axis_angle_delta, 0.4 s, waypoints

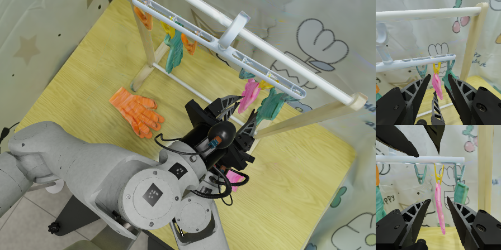R 530 -92 247, 100 9 2, 9 -99 -13, 43. L 511 -83 341, 89 -22 -40, -26 -96 -6, 44. Camera 373 -38 800, 9 6 -99, 56 -83 0

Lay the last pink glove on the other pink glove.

right position: 5.1 0.6 0.0; rotation: -0.22 0.76 0.61 0.1; gripper: 4.4
left position: 0.0 0.0 0.0; rotation: 0.84 0.04 -0.53 0.1; gripper: 4.3
